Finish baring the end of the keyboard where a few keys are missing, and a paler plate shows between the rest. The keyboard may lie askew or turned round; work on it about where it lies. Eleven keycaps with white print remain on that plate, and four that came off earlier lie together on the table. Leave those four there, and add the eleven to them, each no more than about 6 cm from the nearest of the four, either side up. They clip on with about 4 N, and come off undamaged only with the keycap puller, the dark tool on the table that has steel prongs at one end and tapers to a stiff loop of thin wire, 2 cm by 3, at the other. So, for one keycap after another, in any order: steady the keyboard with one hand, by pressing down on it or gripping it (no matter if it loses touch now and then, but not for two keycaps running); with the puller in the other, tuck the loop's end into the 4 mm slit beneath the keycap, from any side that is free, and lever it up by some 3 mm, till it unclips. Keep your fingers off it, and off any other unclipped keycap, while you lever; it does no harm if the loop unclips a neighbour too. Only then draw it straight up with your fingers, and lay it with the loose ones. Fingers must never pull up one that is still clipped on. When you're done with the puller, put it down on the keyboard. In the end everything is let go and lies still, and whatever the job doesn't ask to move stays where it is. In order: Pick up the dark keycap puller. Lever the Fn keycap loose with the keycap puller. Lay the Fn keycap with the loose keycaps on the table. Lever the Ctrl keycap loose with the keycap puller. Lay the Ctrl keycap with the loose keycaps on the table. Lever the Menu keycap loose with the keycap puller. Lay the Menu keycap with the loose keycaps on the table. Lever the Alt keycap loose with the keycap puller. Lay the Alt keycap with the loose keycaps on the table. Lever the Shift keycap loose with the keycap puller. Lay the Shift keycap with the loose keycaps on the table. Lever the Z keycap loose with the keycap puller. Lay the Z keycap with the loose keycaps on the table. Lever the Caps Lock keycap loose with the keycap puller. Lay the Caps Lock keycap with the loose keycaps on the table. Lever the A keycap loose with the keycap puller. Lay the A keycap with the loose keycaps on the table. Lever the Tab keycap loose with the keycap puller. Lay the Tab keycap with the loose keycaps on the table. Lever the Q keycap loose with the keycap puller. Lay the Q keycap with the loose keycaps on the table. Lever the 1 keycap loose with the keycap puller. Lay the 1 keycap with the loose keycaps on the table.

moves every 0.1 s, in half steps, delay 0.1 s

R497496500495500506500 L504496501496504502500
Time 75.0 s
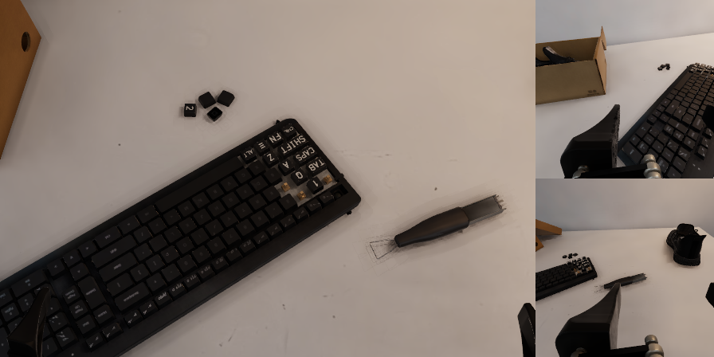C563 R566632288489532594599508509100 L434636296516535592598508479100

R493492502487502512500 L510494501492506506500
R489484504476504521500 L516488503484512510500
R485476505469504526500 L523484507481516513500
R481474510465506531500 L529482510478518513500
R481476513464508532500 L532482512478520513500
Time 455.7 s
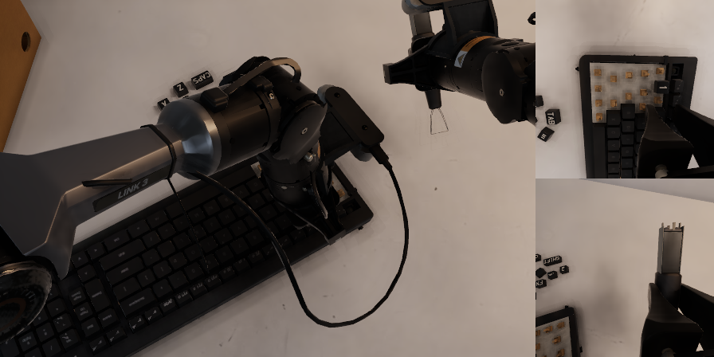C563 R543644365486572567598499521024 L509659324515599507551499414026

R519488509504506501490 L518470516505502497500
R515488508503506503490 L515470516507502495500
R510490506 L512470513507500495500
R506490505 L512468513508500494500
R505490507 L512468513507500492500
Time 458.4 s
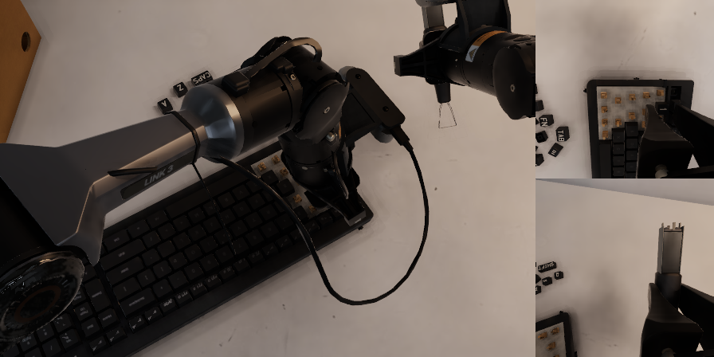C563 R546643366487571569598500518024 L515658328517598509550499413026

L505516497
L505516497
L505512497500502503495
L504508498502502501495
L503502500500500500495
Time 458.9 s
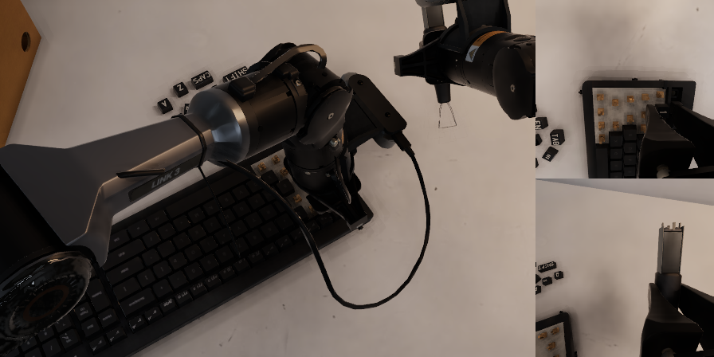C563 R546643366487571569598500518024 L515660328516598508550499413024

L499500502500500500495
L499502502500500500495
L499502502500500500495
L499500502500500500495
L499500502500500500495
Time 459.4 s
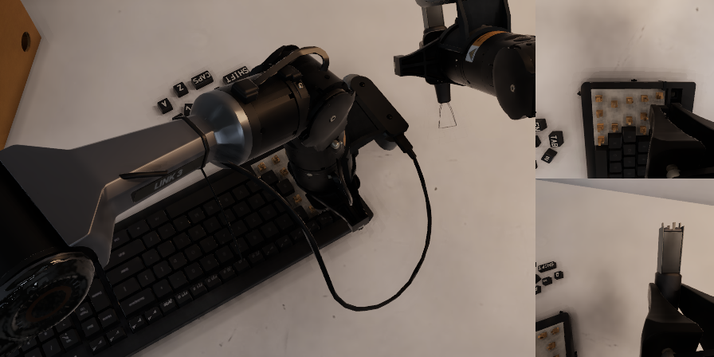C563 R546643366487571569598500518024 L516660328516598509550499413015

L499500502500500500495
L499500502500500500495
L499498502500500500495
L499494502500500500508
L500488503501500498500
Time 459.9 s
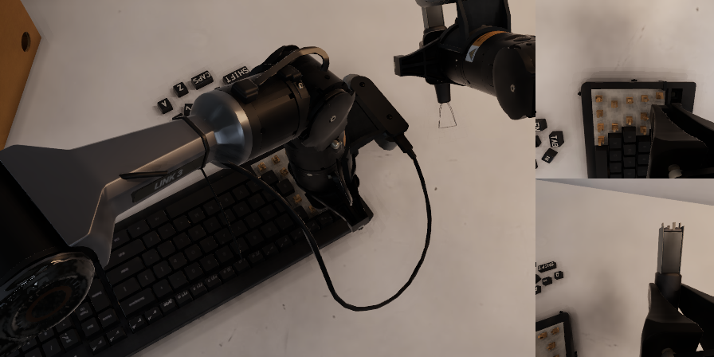C563 R546643366487571569598500518024 L516660328516598509550500413014

L502486504
L503484505
L503482505
L503482505503500497500
L503484505
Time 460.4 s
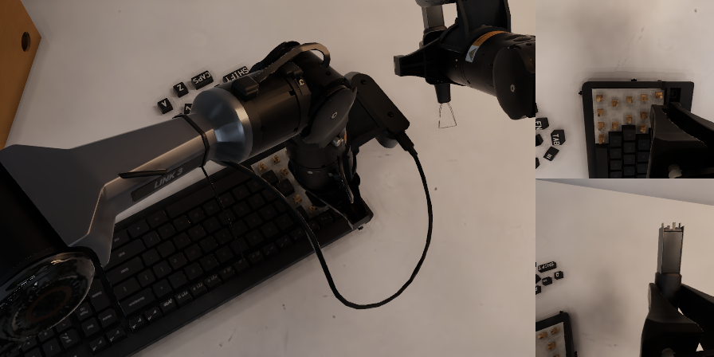C563 R546643366487571569598500518024 L515659328516598508550499413014

L503484505
L503482505504500495500
L503480505504500495500
L503478505504500495500
L503476505504500495500
L503476505504500495500
L503478505504500495500
L503480505
L503480505
L503484505
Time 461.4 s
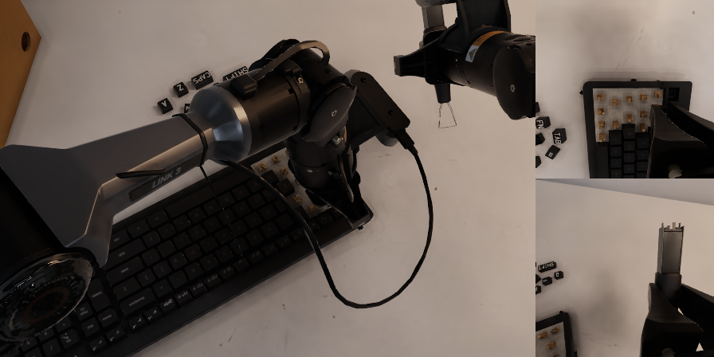C563 R546643366487571569598500518024 L516658328516598509550499413014

L505488504
L502496501
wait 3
L478500507
L457498518
L434498527
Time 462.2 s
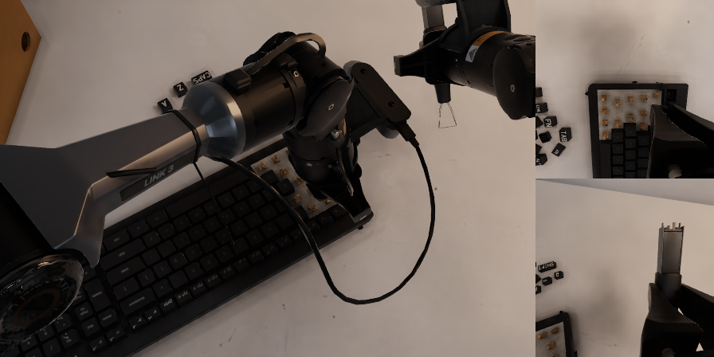C563 R546643366487571569598500518024 L516656329518598511550500413014

L421500532497500503500
L421502529
L421504529
L422508528
L425508527
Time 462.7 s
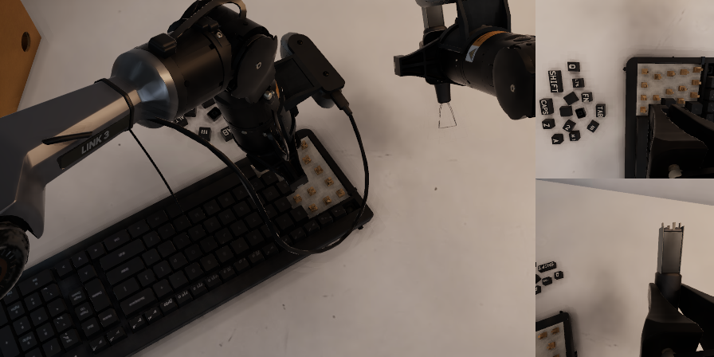C563 R546643366487571569598500518024 L499654337517598511551501414014

L424512526496500502500
L422514528
L424516526
L427526526
L429536526
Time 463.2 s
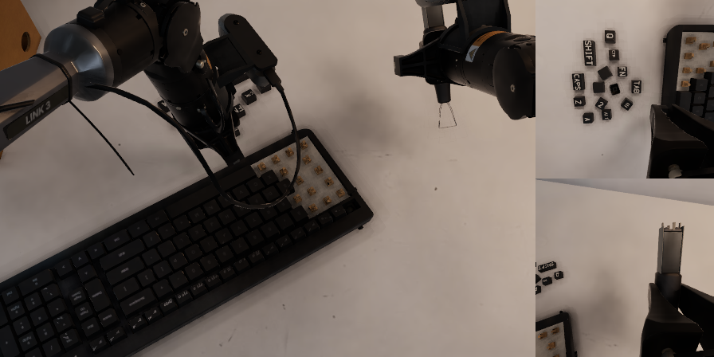C563 R546643366487571569598500518024 L483656345516598510551501414014

L433540524
L458542511
L482546500
L498542490493502502500
L502538489493502502500
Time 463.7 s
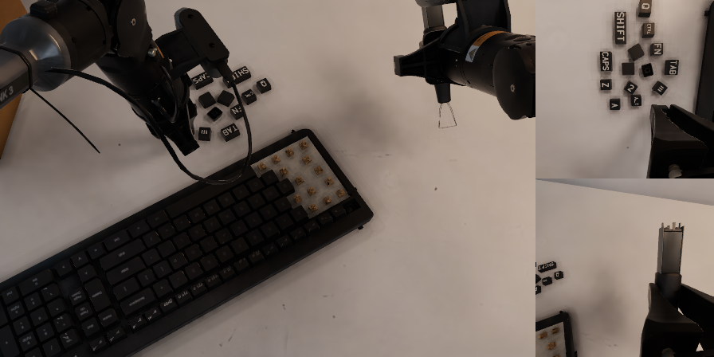C563 R546643366487571569598500518024 L473660350517598512551502414014

L502530489493502502500
L502524489
R482502490494494498490 L503522487494500500514
R462504480490490496490 L503520487494500500507
R443508465481486494490 L502508486
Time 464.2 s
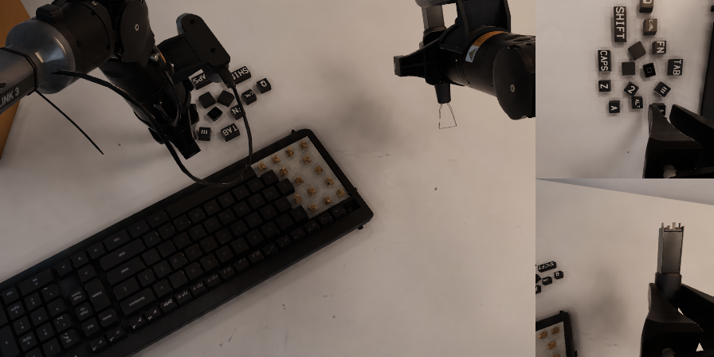C563 R546643366487572569598500518024 L473662350517598511551501414019

R426508456478484494490 L502494486
R432506459478486494490 L503486487
R434508457477488493490 L498462487495502496500
R433508455475488492490 L494436489499502492500
R439512454475488492490 L491426492502502489500
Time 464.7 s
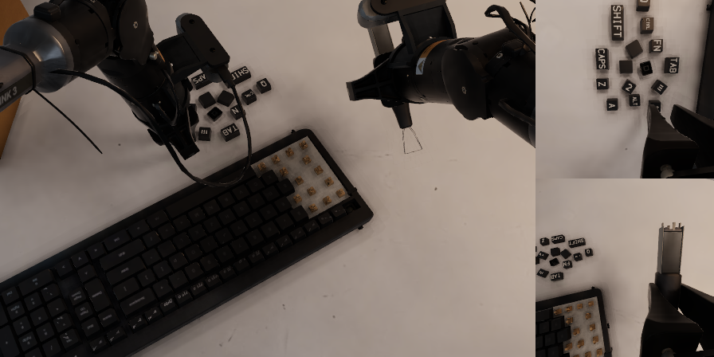C563 R532645358483580557596499529024 L472661349517598510551500414021

R440520450474488490490 L480430493505502483500
R438526446474488487490 L472440489509502478500
R443526450475488489490 L471452485507502477500
R441526446474488487490 L468462485510502477500
R442524441474488487490 L467468489516500476500
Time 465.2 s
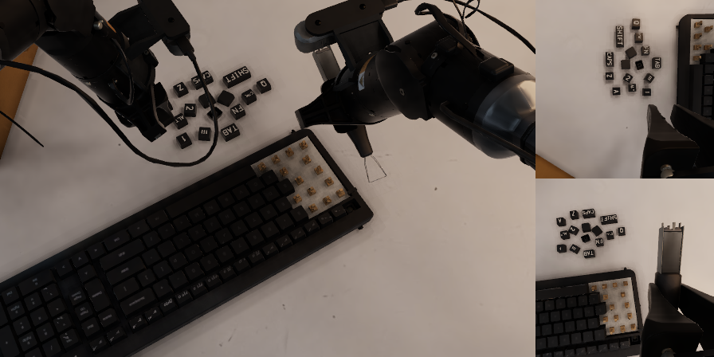C563 R518646348483589542592499539024 L468647347529595514549498413021

R448524444475488486490 L467472492517498478500
R448528441475488486490 L481482497512498486500
R451530441475488486490 L493490499507498492500
R455528445477490487490 L501496498
R472522459482494490490 L501498496
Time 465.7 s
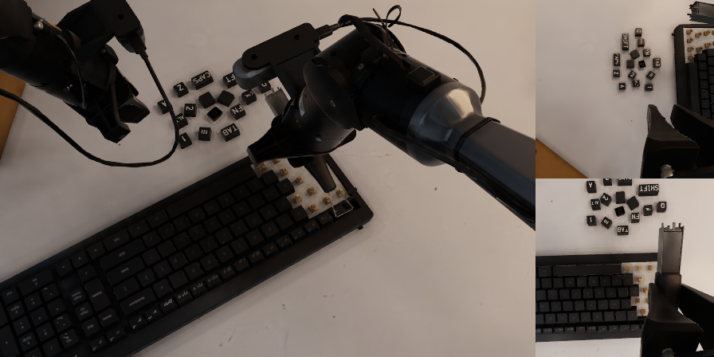C563 R506649337487595527588498548024 L463642347539590522550500413021

R477524466485496492490 L501498496
R478526470487496494490 L501498496
R480526472487496494490
R481524473487496494490
R486520477488498495490
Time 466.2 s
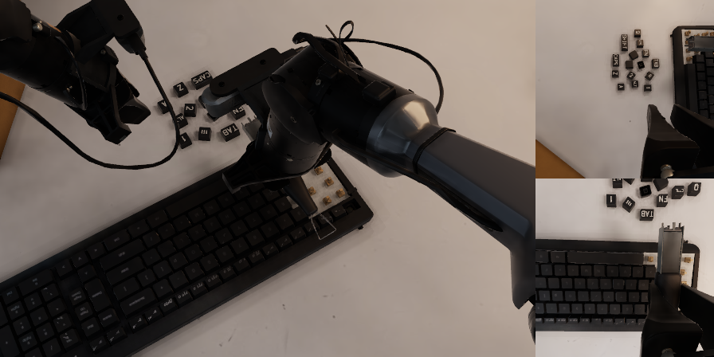C563 R501653331490597521585497553024 L463642347539589522550500414021

R489518479490498496490
R489518479490500496490
R489518479490500496490
R489518479490500496490
R490516484490500496490
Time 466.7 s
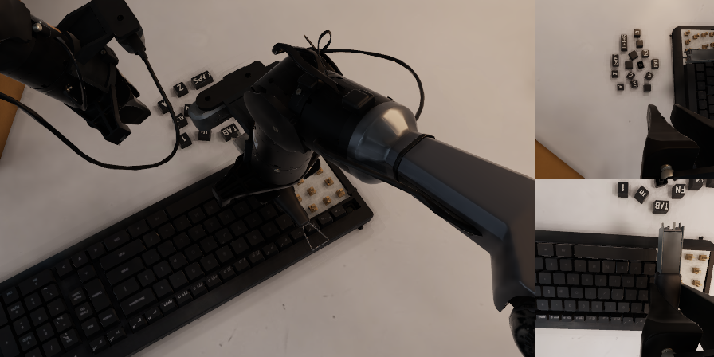C563 R499655329492598518584497555024 L463642346539589522550499414021

R493512486491500498490
R496510489493502499490
R498508490494502498490
R499508492494502498490
R499508492494502498490
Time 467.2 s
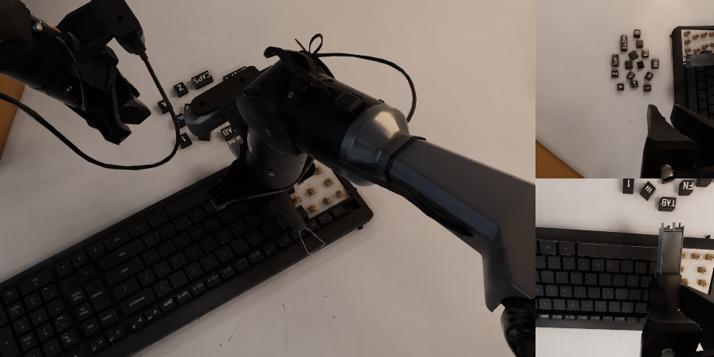C563 R498655328492598516583497555024 L463642346539589522550499414021

R501508493
R500506494
hold
hold
hold
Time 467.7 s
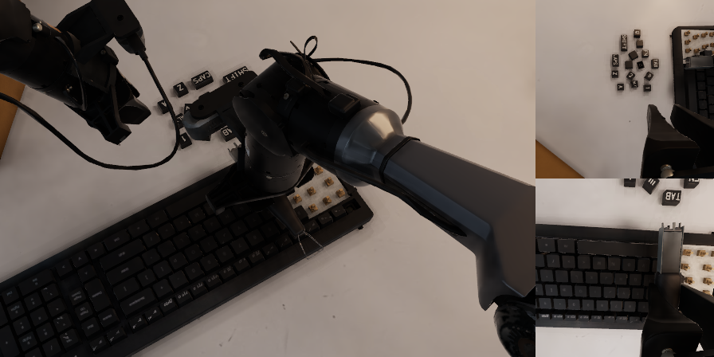C563 R498656327493599514584498555024 L463642346539589522550499414021

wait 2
R500508500
R500516500
R500518500
R500518500
R500514500
R502510501
R500508500500500503519
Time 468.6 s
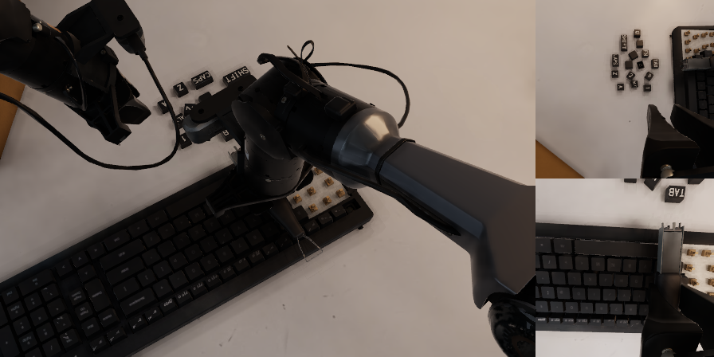C563 R498658327494599514584498555024 L463642346539589522550499414021

R500508500502500501519
R502506501502500501516
R502506501
R502504501
hold
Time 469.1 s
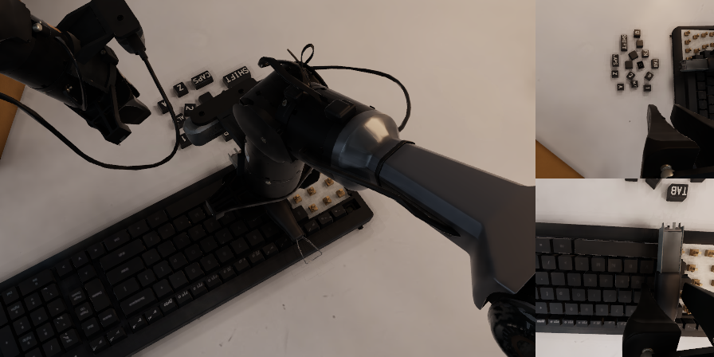C563 R498659327493599514584498554041 L463642346539589522550499414021

hold
R502476501
R502454501
R515426498509500508500
R530404497518500516500
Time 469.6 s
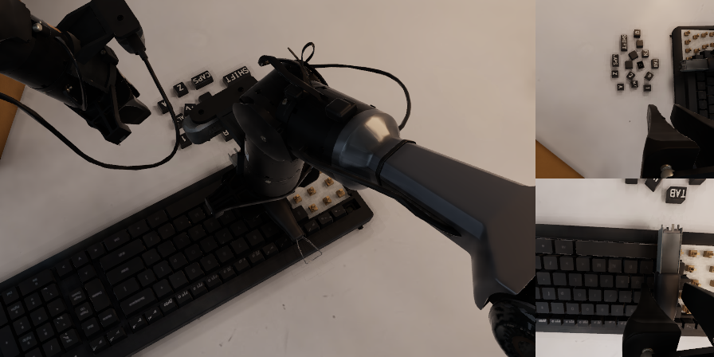C563 R498657327493599514584498554041 L463642346539589522550499414021

R551406497527500524500
R565420502532500528500
R547450504523498520500
R522472506514498512500
R503486505506498505500
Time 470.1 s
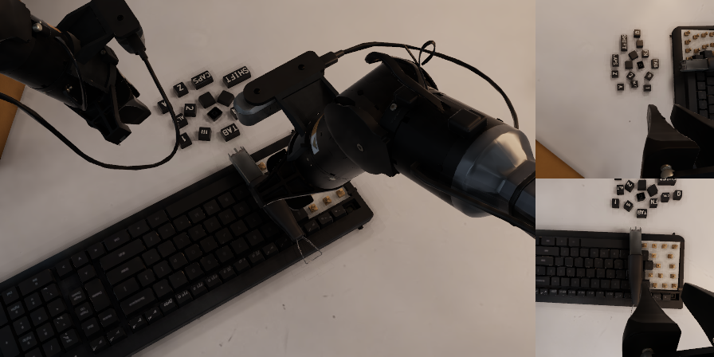C563 R507643325480594528584501554041 L463642346539589522550499414021

R500490503
R500490503
R502490501
R502492501
R502496501
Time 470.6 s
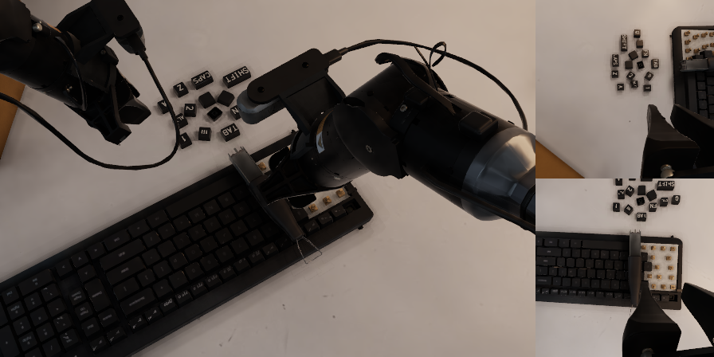C563 R507642326478593530584502555041 L463642346539589522550499414021

hold
hold
hold
hold
hold
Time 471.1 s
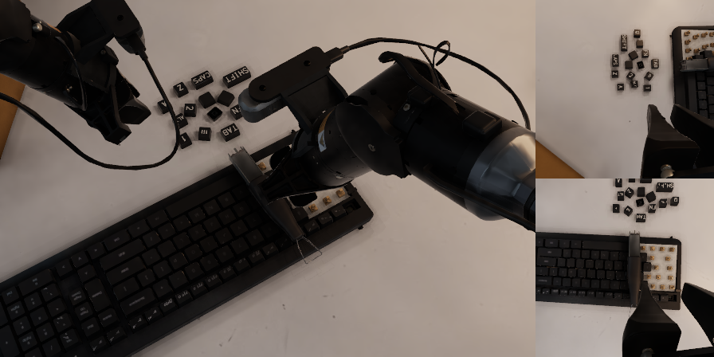C563 R507641326478593530584502555041 L463642346539589522550499414021

hold
hold
hold
hold
hold
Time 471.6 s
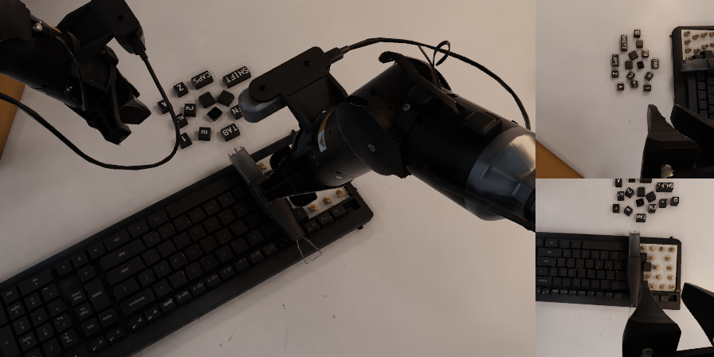C563 R507641326478593530584502555041 L463642346539589522550499414021

hold
hold
hold
hold
hold
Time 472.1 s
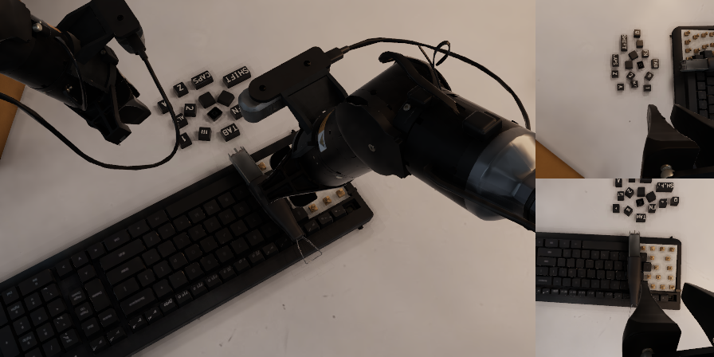C563 R507641326478593530584502555041 L463642346539589522550499414021

done
